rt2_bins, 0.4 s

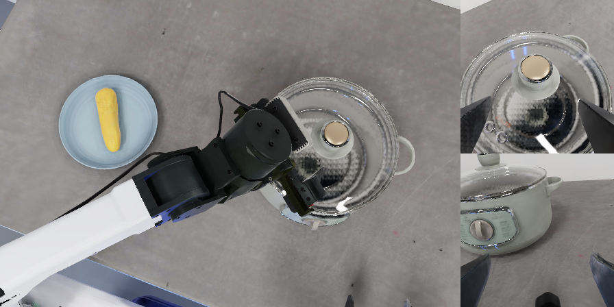R 233 -253 118, 94 24 -22, 22 -97 -14, 88. L 407 -59 229, 57 -51 -64, -67 -74 1, 79. Camera 227 -10 804, 23 8 -97, 33 -95 0

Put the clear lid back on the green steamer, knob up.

0 128 128 128 128 128 128 0 113 141 137 122 122 129 0
